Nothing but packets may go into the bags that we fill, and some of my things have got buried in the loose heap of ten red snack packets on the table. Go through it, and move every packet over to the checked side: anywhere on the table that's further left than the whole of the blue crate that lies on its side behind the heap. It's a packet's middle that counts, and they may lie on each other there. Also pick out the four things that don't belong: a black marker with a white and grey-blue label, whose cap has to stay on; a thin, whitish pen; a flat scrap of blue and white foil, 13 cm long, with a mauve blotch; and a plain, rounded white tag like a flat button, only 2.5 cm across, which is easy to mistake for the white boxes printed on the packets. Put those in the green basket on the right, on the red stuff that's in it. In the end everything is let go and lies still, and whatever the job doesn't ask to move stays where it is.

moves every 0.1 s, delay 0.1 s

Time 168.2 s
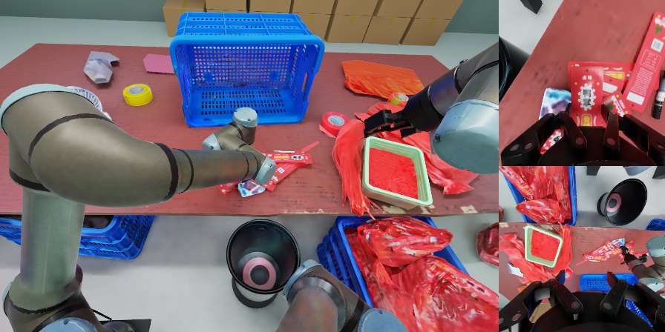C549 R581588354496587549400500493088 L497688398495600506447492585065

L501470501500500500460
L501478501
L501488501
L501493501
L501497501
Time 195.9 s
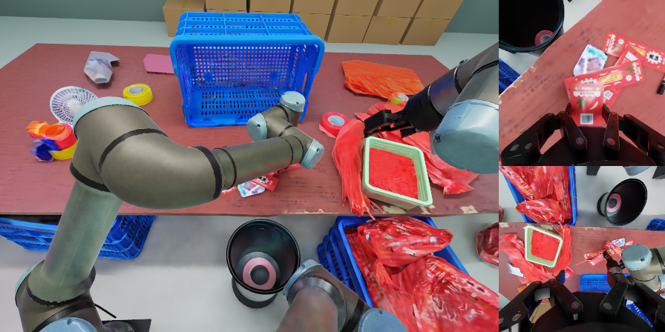C549 R581588354496587549400500493088 L527676401493600504426492567065

L422500494500487498490
L423499494500487498490
L423500494500487499490
L422500494500487499490
L422500494500487499490
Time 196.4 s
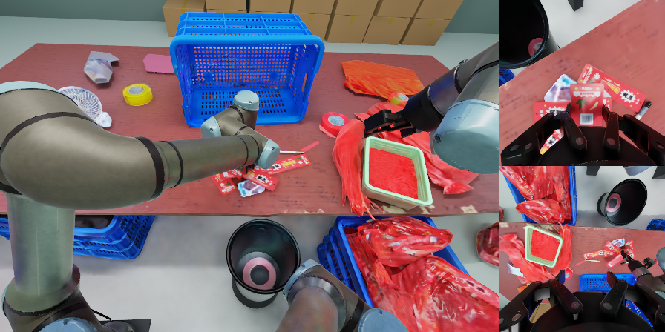C549 R581588354496587549400500493088 L493675397495600503414494551065

L422500494500487498490
L423500494500487498490
L422500493500487498490
L422500493500487499490
L422500493499487499490
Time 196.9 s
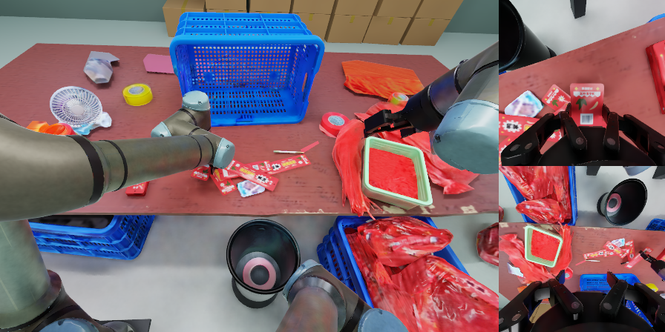C549 R581588354496587549400500493088 L459675393497600502405496532065

L423501494499487499490
L423501494499487498490
L423501493500487499490
L422500493500487499490
L423503493500488499490
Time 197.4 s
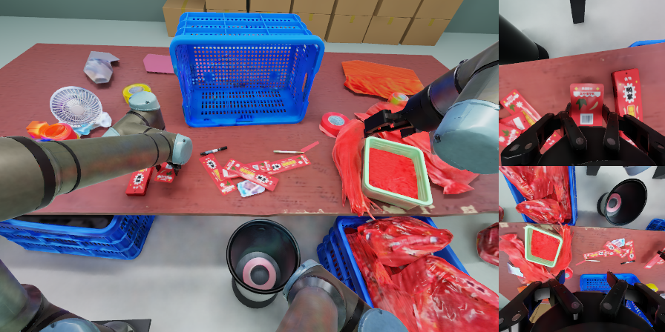C549 R581588354496587549400500493088 L424675389498600501401498512065

L424507494499488498490
L441516495499491499490
L456525496499493499490
L480526497499497500490
L490522498
